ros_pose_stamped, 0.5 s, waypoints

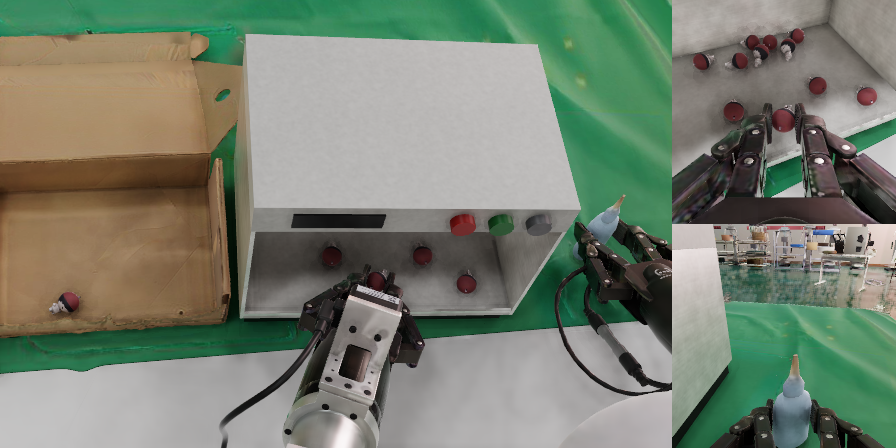R 522 -272 43, 88 16 -45, 18 -98 0, 38. L 442 -3 73, 81 -32 -48, -37 -93 0, 19. Camera -3 193 886, 53 -17 -83, -8 -99 14
right_pose: {position: {x: 0.5220, y: -0.2723, z: 0.0429}, orientation: {x: -0.849, y: -0.079, z: -0.521, w: 0.046}}
right_gripper: {position: 0.0380}
left_pose: {position: {x: 0.4423, y: -0.0031, z: 0.0728}, orientation: {x: 0.846, y: -0.162, z: 0.500, w: 0.095}}
left_gripper: {position: 0.0187}

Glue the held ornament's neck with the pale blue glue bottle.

right_pose: {position: {x: 0.5220, y: -0.2715, z: 0.0436}, orientation: {x: -0.848, y: -0.080, z: -0.521, w: 0.046}}
right_gripper: {position: 0.0088}
left_pose: {position: {x: 0.4369, y: -0.0009, z: 0.0774}, orientation: {x: 0.846, y: -0.164, z: 0.498, w: 0.095}}
left_gripper: {position: 0.0079}
